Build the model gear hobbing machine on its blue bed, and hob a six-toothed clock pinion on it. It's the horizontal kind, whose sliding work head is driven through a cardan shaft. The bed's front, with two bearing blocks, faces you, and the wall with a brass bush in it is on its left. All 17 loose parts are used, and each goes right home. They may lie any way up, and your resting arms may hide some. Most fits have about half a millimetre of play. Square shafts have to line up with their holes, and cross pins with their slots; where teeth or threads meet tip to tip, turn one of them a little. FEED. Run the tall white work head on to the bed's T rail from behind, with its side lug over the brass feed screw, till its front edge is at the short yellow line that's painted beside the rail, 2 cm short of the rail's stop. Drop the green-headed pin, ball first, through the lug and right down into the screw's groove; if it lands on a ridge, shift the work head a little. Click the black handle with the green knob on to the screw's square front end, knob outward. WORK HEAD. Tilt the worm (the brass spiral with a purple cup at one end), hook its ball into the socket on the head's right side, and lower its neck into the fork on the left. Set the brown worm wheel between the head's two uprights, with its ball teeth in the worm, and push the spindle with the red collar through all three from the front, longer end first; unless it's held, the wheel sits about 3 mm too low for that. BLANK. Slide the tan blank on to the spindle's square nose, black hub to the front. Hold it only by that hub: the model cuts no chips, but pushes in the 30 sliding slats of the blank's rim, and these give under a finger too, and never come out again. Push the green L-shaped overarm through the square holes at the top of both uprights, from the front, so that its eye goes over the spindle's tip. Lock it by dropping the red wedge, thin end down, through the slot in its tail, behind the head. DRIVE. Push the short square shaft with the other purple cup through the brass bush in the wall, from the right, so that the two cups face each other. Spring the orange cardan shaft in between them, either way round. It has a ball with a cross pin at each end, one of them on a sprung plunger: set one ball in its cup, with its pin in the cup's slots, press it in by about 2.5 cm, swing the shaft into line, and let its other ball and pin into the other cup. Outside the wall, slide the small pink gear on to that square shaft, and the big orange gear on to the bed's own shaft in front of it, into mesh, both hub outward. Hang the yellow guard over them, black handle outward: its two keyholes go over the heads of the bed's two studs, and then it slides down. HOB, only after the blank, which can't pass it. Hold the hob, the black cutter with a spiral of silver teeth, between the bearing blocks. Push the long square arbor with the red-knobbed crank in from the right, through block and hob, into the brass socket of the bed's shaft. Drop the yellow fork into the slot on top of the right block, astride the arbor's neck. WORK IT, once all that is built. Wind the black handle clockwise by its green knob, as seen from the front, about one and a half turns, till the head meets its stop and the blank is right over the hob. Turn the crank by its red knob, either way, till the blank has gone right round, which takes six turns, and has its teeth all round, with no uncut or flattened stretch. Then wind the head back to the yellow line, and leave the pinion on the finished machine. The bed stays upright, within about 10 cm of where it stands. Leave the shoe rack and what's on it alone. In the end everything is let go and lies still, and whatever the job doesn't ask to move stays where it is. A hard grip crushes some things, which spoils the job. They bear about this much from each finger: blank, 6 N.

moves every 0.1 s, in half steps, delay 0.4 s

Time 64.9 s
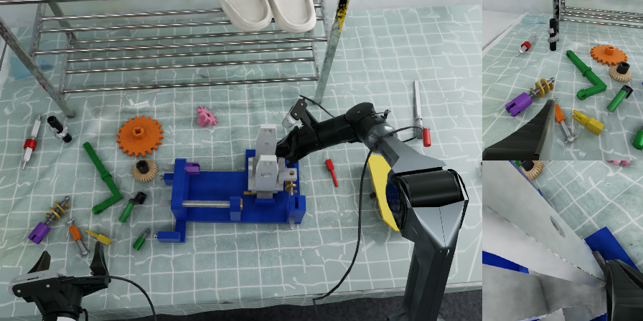C565 R514715355423564504540543581000 L418693295487536593599496515095

hold
R521486515498500498500 L486490507501496510493
R542470530496502498500 L471480514503490522493
R552462539496502496500 L465474520505490526500
R563456523497512488500 L469472522502494530491
R566456500495520480500 L475474525500498534491
R567450486495524476500 L479476527500500536495
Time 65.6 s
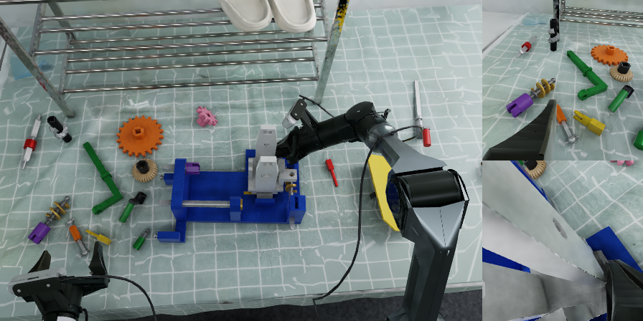C565 R515714355423564502538544582000 L417693295485535592599499516091

R567448478497528474500 L486478531498506534490
R569452476497532474500 L494484534496510534490
R567460478499532476500 L500490532494512530495
R569462478501534476500 L508500532491518524491
R571464476503536476500 L516510533489520517491
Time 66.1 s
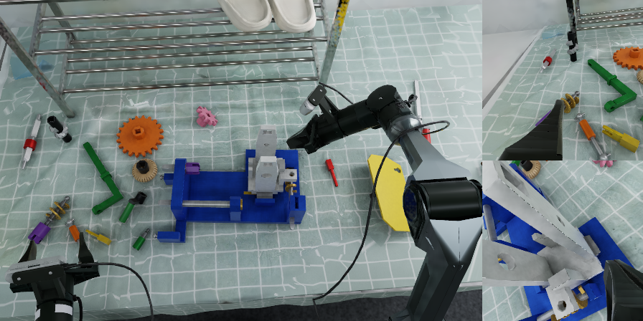C565 R525703354429571504547542578000 L411690299474532591596519521078

R565468479503534478500 L518512529489520513495
R565468477505536478500 L523520525487524509492
R567468476505540478500 L529530522484526507492
R561472479507536482500 L527528517484524503500
R563474477509538482500 L531534512482526499493
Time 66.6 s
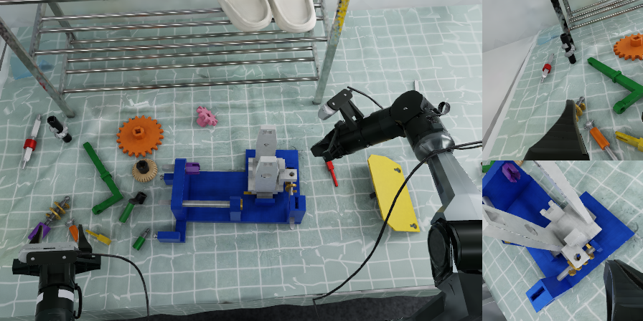C565 R537693345443581512565536567000 L412691305477535591593537509063

R568472474511540481500 L536540508478528495493
R561476481511536483500 L534534506480526491500
R563476479513538485500 L540538498479528489493
R566476473515540485500 L542544494477526487494
R557480481513534487500 L534536494483520487500
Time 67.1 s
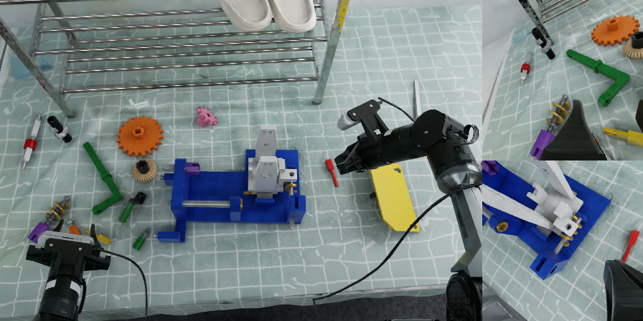C565 R547687335458588522581526553000 L417698308489545589590542491050

R559478479515536487500 L535534488481520485489
R564478473519540485500 L539538482477522483489
R553480483517534489500 L533532484481518485495
R555480481519536489500 L535532480481518483500
R557480475523538489500 L537532474477518479500
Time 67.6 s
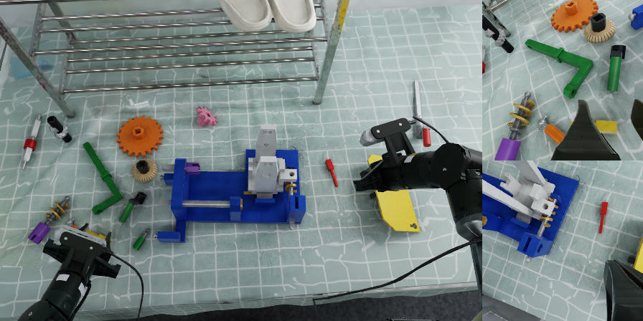C565 R558682326473590533592515535000 L424707307507558581589533469040

R547484484521530491500 L529524480483514483500
R547484486520530493500 L517512489491508489500
R545484488520530493500 L504504498
R545482486522530493500
R534484498518522495500
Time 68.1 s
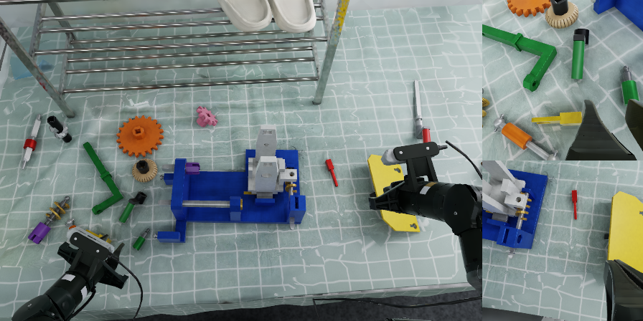C565 R567680316489589544599505516000 L431714302524568570586517453033

R530484502516518495500
R528486503516518495500
R528486503516518495500
R526484505516516497500
R524484507516514497500
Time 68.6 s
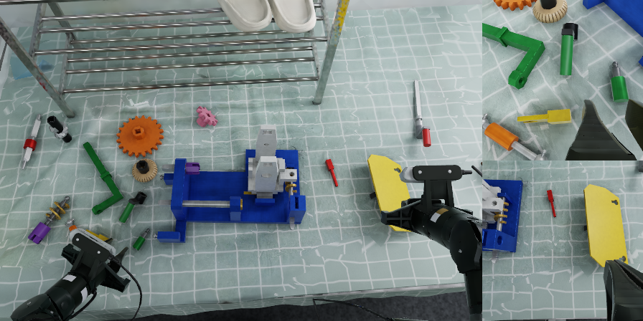C565 R573679310499586551600500501000 L433715301528569567586513451033

R522484507516512497500
R524484507516514497500
R522484507516512497500
R517484513514510497500
R513484517512508497500
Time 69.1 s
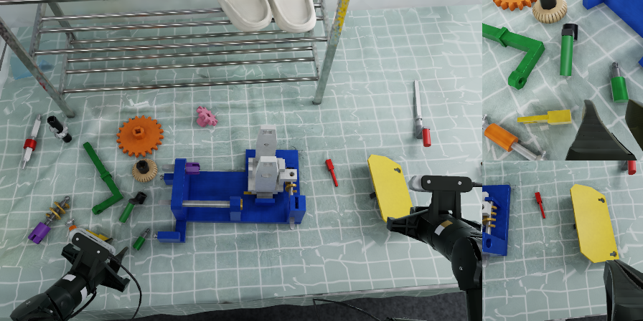C565 R577679307505584555600498493000 L433715301528569567586513450033

R511484519510506497500
R509484519510504499500
R507486518510502499500
R505486518510502499500
R505488516508502498500
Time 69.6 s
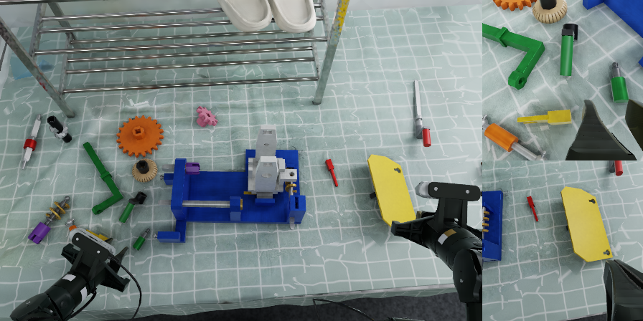C565 R579678305509581557599497488000 L433715301528569567586513450033

R503492510
R504494506
R502496504
hold
hold
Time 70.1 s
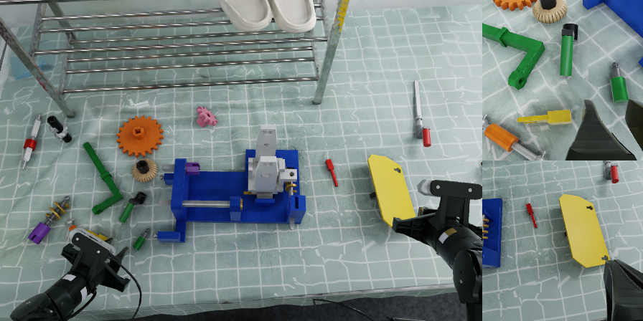C565 R579677307510579560599497487000 L433715301528569567586513450033

hold
hold
hold
hold
hold
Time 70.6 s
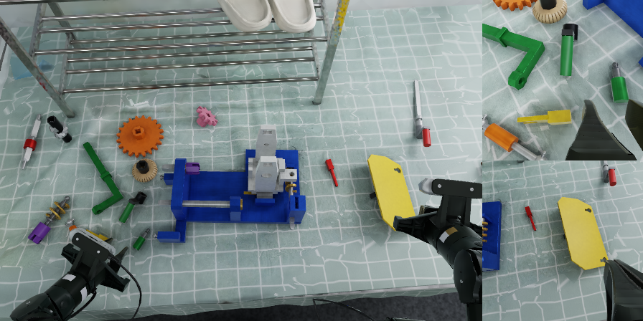C565 R580676307511579561599497486000 L433715301528569567586513450033

L520508499486500495500
L540514496472500491500
L542520506475498489500
L529522514482496493500
L519520517492498498500
L509520517496496502500
L501520512498496504500
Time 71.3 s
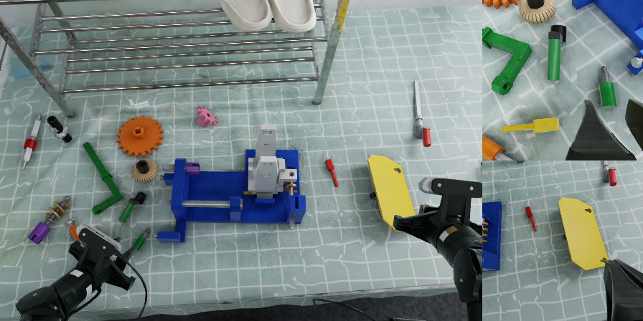C565 R580676307511579561599497486000 L437716302533572561585506448033

L498522508498498506500
L498520504496498506500
L498522502496500506500
L498518500496500506500
L500508500500502504500
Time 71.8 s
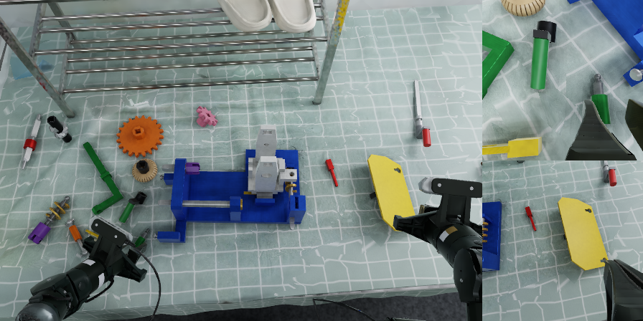C565 R580676307511579561599497486000 L441720304534575557586499449033

L502502500
hold
hold
hold
hold
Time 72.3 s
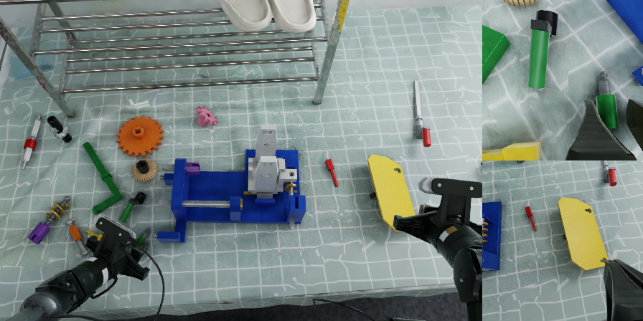C565 R580676307511579561599497486000 L442723305533576555586499449033

hold
hold
hold
hold
hold
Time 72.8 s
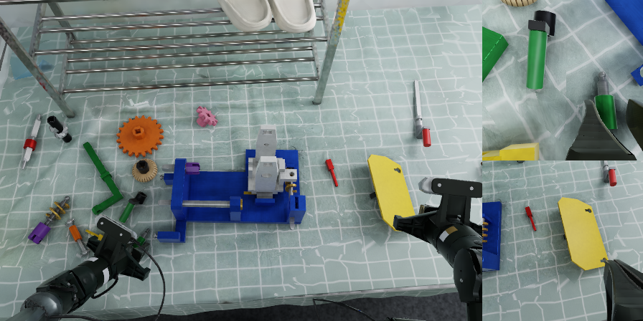C565 R580676307511579561599497486000 L442723305533577555586499449033

L498498500500500498467
L498498502500498498467
L500498500500500498483
L500500500500500498485
L500498502500498498485
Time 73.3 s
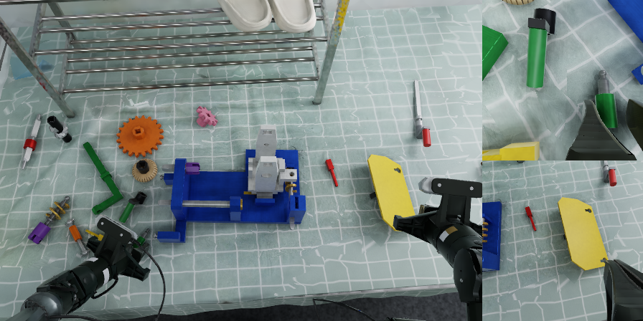C565 R580676307511579561599497486000 L442724305533577555586500449025

L502498500500500498485
hold
hold
hold
hold
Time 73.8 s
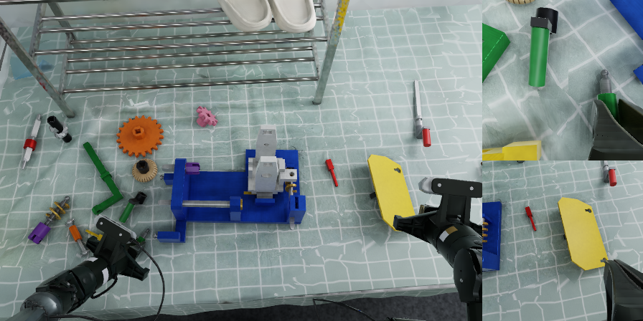C565 R580676307511579561599497486000 L441724305532577555586500449016

hold
L502478504502500498490
L504458506504500498490
L501432512510498493490
L497420514515494491490
L493404520523488485490
